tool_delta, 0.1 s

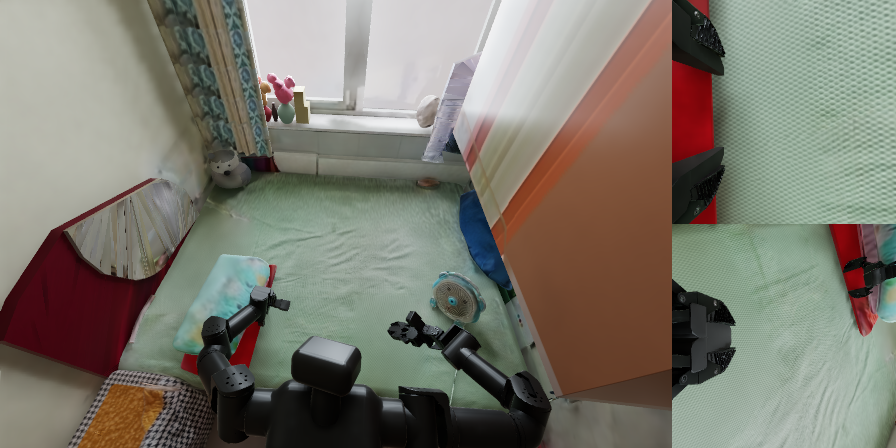R 270 1236 434, -59 71 40, 56 0 83, 0. L -354 1415 570, -14 99 2, -13 1 -99, 82. Camera 1429, 1 76 65, 100 -1 0

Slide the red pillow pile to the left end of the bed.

R500500500 L447496503503497496500
